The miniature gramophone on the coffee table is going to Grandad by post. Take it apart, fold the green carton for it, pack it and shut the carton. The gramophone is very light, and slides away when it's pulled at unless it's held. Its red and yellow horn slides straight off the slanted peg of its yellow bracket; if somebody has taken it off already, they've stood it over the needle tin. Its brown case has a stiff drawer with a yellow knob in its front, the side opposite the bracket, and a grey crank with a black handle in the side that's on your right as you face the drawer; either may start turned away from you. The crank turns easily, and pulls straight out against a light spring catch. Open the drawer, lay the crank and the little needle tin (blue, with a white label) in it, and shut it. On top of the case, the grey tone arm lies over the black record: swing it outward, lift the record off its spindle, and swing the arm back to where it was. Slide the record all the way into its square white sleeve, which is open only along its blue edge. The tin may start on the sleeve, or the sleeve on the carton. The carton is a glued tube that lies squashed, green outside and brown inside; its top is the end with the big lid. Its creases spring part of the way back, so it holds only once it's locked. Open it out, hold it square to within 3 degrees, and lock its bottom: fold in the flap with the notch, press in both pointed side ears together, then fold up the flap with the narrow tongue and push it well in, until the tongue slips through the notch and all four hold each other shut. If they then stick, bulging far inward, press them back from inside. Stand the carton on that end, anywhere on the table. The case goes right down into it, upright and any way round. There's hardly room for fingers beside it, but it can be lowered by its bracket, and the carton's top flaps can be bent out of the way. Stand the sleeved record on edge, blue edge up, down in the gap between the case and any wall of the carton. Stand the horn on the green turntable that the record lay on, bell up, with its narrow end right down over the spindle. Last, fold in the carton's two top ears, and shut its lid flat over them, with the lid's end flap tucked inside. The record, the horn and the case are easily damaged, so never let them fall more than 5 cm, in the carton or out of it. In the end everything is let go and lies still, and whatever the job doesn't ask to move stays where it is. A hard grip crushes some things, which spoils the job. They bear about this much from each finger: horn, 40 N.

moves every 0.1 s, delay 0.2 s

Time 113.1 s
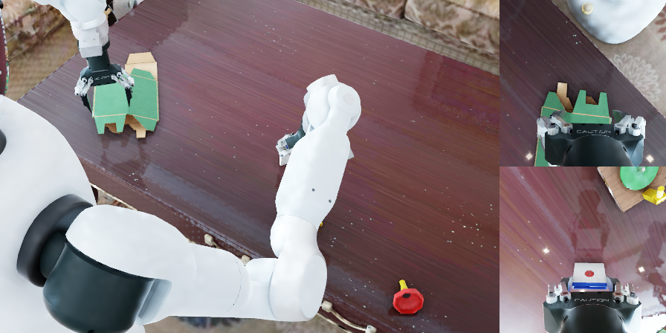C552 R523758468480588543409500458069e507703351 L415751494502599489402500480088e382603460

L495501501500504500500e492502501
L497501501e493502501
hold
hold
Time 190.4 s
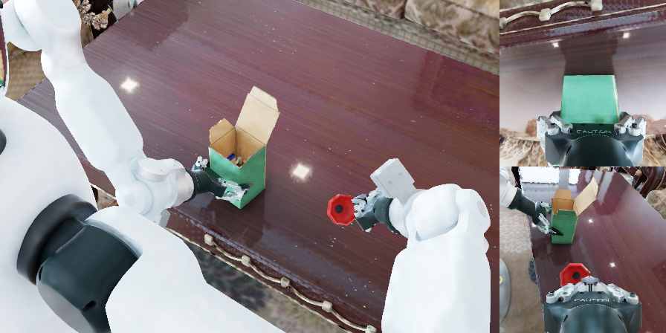C552 R544717404477574563579476557002e531640275 L493755449557558558428500570089e404657460

R477480523497491494500
R478482523497491494500
R476486522494490492500
R476486521496491495500
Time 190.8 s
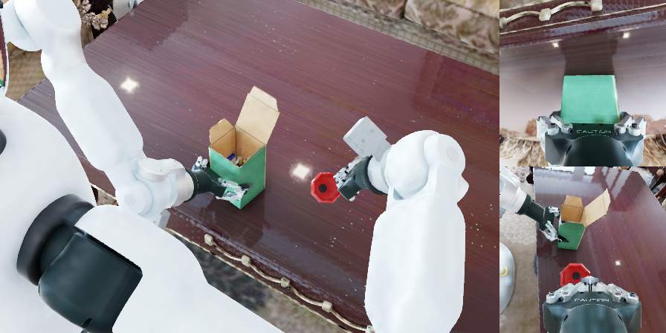C552 R536711412477581555569474568002e533659284 L493755449557558558428500570089e404657460

R478486520496490494500
R476490521493489492500e514496545
R480490519496492494500e512488533
R483492517496491493500
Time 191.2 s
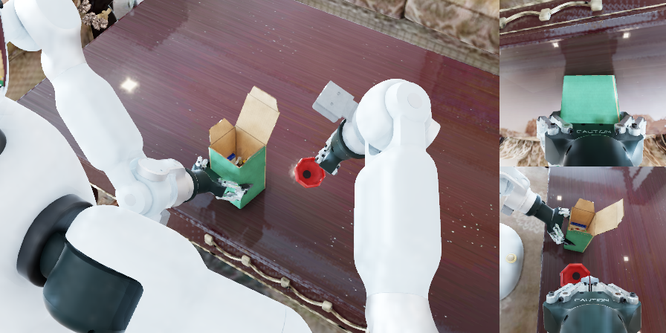C552 R527708419478587543556475579002e538665300 L493755449557558558428500570089e404657460

R478494519493489492500
R480493517495492495500
R483495517496493495500e508476532
R480499520494491493500e508465540
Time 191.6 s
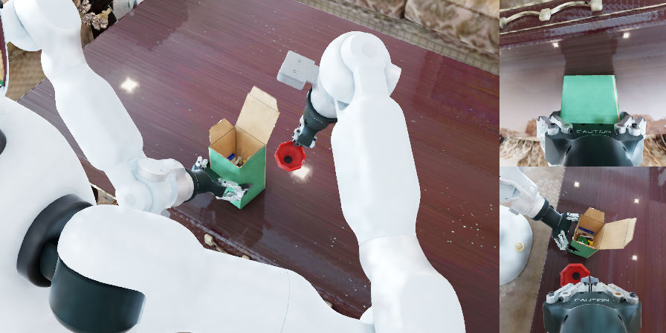C552 R518705427481592533543477588003e542662317 L493755449557558558428500570089e404657460

R479498520494491493500
R480500519494492493500
R478504521493491492500
R481503517494491493500e496470539
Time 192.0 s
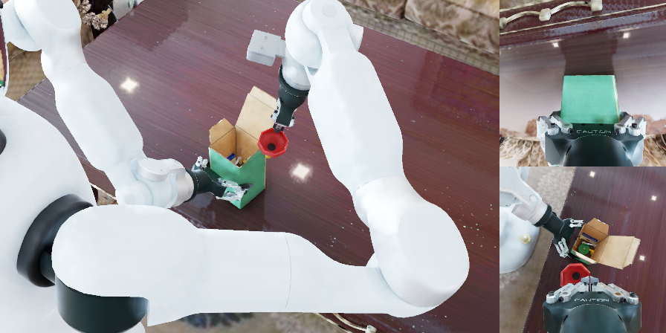C552 R510705434486596524530482594003e544652333 L493755449557558558428500570089e404657460

R484503516494492493500
R484505518494492493500
R482506517495492494500
R493503509497496496500
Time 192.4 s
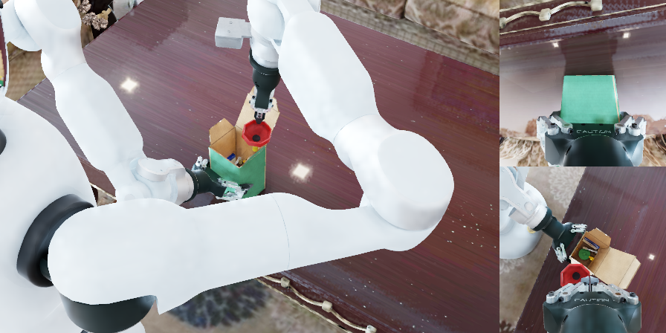C552 R501707442493599513516488598003e542641349 L493755449557558558428500570089e404657460

R494502507497497497500e493479516
R493502508497496497500e491476518
R494501509498496496500
R496501506498497497500
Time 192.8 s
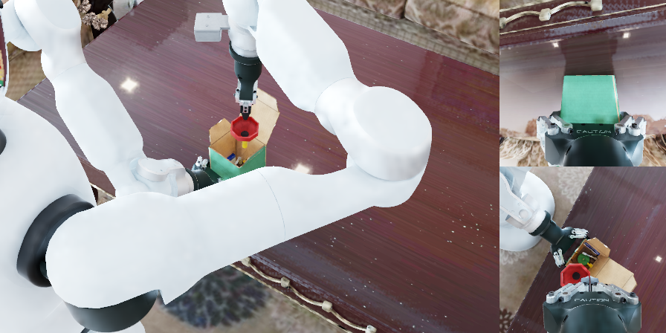C552 R495709446497600507508493599003e538635361 L493755449557558558428500570089e404657460

R496501505498497497500e491482512
R497501505498498498500e491477511
R499500505499498497500
R498501505499498497500
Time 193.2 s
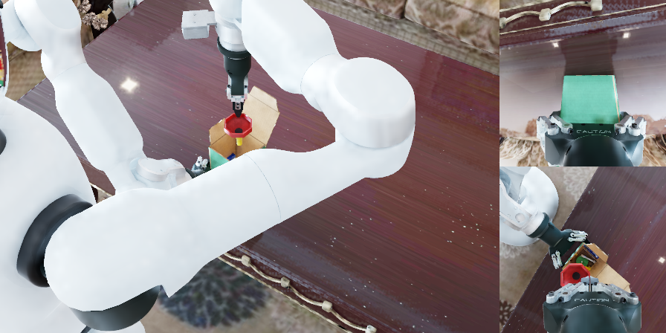C552 R492710449500600504503496600003e534629367 L493755449557558558428500570089e404657460

R496501505499498498500
R499500503e493484506
Re496484502
R505498500
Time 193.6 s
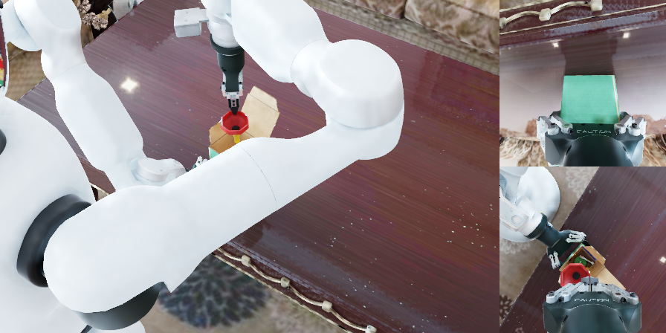C552 R491710451502600503501497600003e532626371 L493755449557558558428500570089e404657460

hold
hold
hold
hold
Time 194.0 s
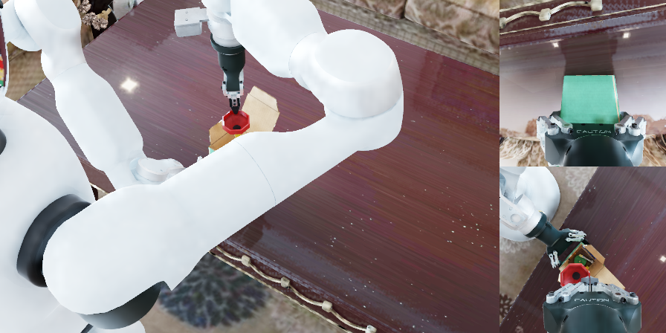C552 R491710451503600503501497600003e531623371 L493755449557558558428500570089e404657460

R500515501500500502500
R500530502500499504500
R501525499499500503500
R501524499499501503500e499499501
R500525503501500504500e499498502
R504522500
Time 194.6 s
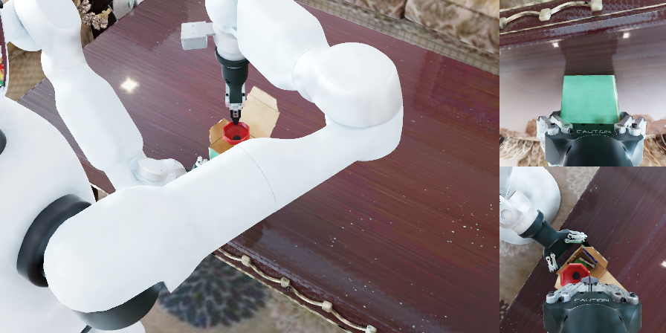C552 R491718451499600502500498600003e532627371 L493755449557558558428500570089e404657460

R502518500
R501518500
R500517499
R500510500e497496504
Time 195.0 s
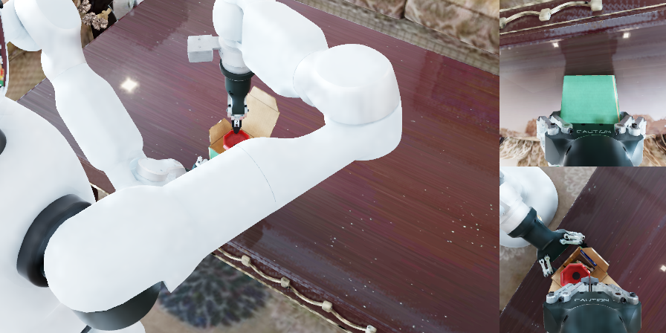C552 R491727452496600504500496600003e531627371 L493755449557558558428500570089e404657460

R500508500e497494504
R503507501
R501508500
R500509500
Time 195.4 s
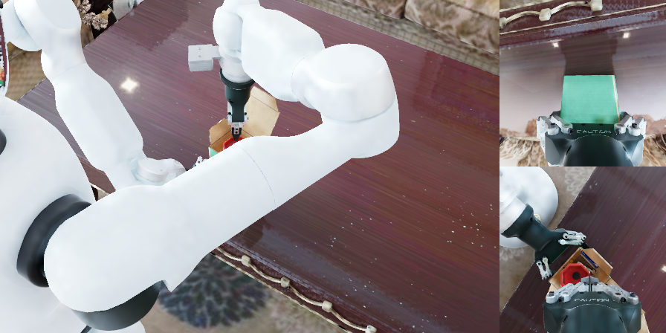C552 R491731452496600503500497600003e531628373 L493755449557558558428500570089e404657460

R500509500
R501509500
R501507500
R500504500
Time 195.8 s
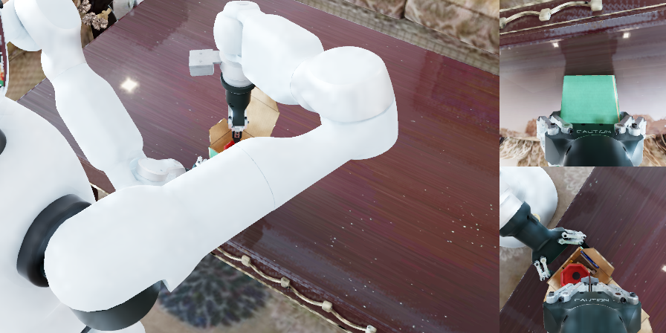C552 R491734452496600504500496600003e531629373 L493755449557558558428500570089e404657460

Re498496502
Re498496502
R502500501
hold
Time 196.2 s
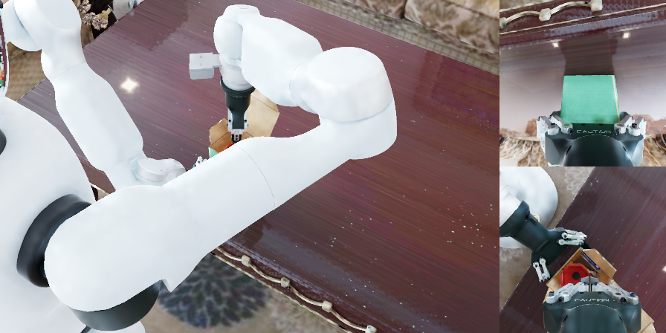C552 R491736451495600503500497600003e530629373 L493755449557558558428500570089e404657460

hold
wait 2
R499501501
R499503501
R500504500
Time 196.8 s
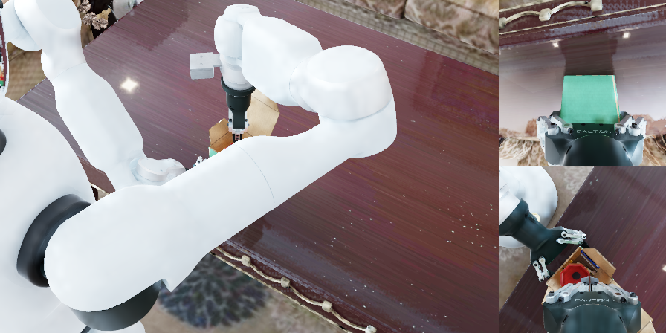C552 R491736452496600503500497600003e530629374 L493755449557558558428500570089e404657460

R500505499
R500506499
R500505499
R500506500
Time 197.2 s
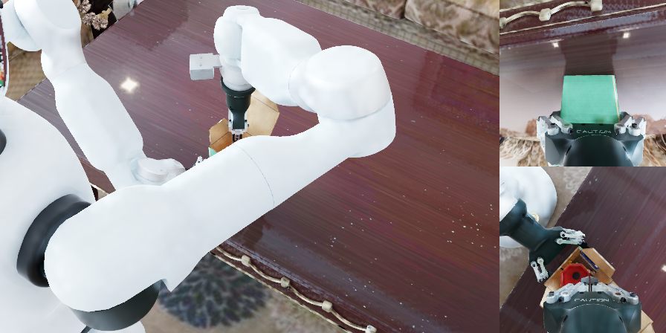C552 R491736452496600504500496600003e530629374 L493755449557558558428500570089e404657460

R501507500
R501508499
R501509498
R501509497
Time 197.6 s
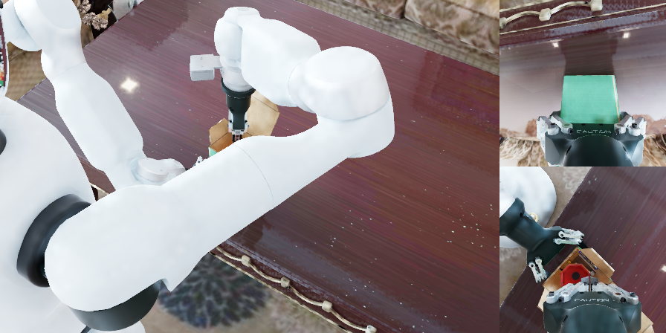C552 R491737453496600504500496600003e530630374 L493755449557558558428500570089e404657460

R501508496
R500507495
R500507495
R500507495
R501507495
R501507495
R500507495
R500507495
R501507495
R501507495
R500507495
R500507495
R500503495500500501500
R499498496501500502500
R498495496502500503500
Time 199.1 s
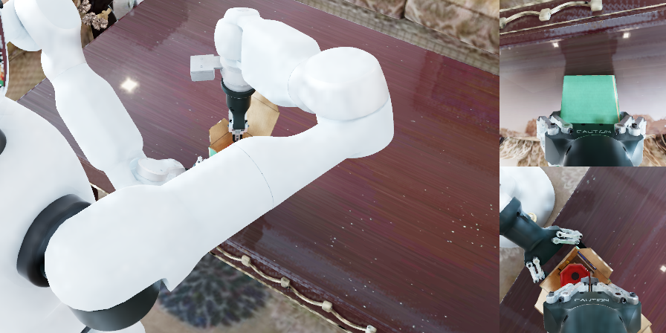C552 R491738453496600505500495600003e530630374 L493755449557558558428500570089e404657460

R497491499504500504500
R497495500503500503500
R498501499
R497504499
